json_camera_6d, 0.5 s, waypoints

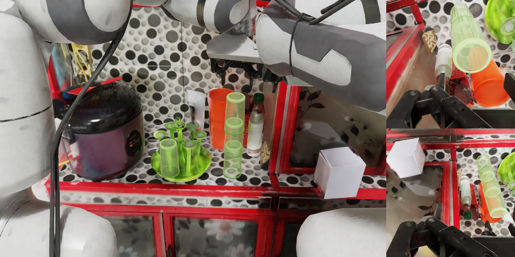R 213 -79 726, 4 47 88, -100 -4 6, 87. L 123 -123 973, 8 70 71, -95 -15 26, 74. Camera 738, -2 -84 -54
{"right": {"position": [0.213, -0.079, 0.726], "rotation": [-0.063, 0.882, -0.467, -0.997, -0.037, 0.064], "gripper": 0.087}, "left": {"position": [0.123, -0.123, 0.973], "rotation": [-0.289, 0.699, -0.654, -0.954, -0.151, 0.260], "gripper": 0.074}}

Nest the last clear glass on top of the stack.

{"right": {"position": [0.213, -0.079, 0.726], "rotation": [-0.063, 0.882, -0.467, -0.997, -0.037, 0.064], "gripper": 0.087}, "left": {"position": [0.052, -0.129, 0.957], "rotation": [-0.079, 0.723, -0.687, -0.996, -0.031, 0.083], "gripper": 0.064}}
